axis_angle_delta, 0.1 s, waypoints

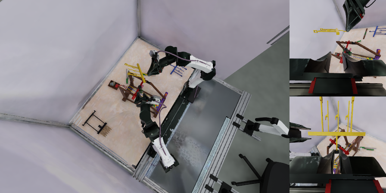R 326 -72 430, 57 79 -23, 71 -61 -35, 15. L 282 90 465, 57 -82 -9, -72 -44 -53, 38. Camera 128 300 1298, 15 -24 -96, -84 -54 1

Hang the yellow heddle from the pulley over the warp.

right position: -0.1 2.8 -1.2; rotation: 0.23 0.88 -0.43 1.4; gripper: 0.0
left position: 0.1 0.2 1.1; rotation: -0.53 -0.66 0.53 2.1; gripper: 3.8
